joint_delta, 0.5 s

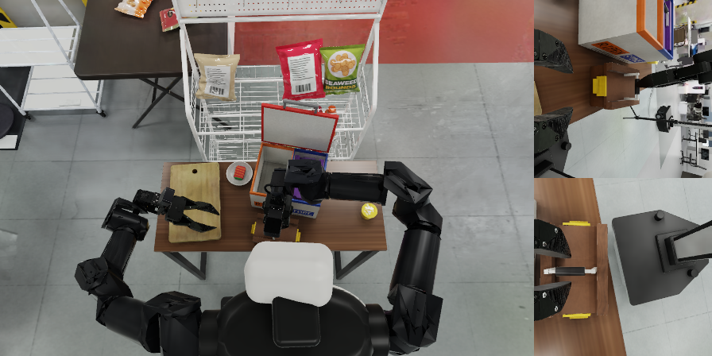R joints -85 -24 101 -100 3 -2 77, 332 16 128, -20 4 -98, 21 98 0, 32. L joints -32 53 -51 -64 36 -27 -85, 362 222 109, -20 -89 -41, -98 22 0, 47. Camera 9 43 1347, 38 0 -93, -3 -100 -1

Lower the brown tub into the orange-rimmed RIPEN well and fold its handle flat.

R507506505512504496495468 L500500500500500500500501
